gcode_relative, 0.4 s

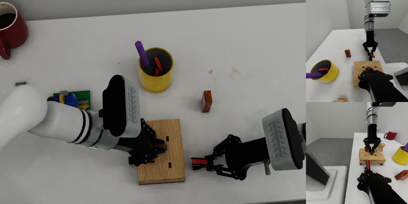R 277 -105 31, 2 75 -66, 100 -2 1, 16. L 313 4 62, -1 -65 -76, -100 2 -1, 10. Camera 101 35 795, 39 -4 -92, -9 -100 0

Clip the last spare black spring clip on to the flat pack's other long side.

T1 G91 G1 X-0.3 Y1.7 Z0.1 A0.5 B-0.2 C0.0 S0.0
T2 G91 G1 X0.0 Y0.0 Z0.0 A0.0 B0.0 C0.0 S0.0
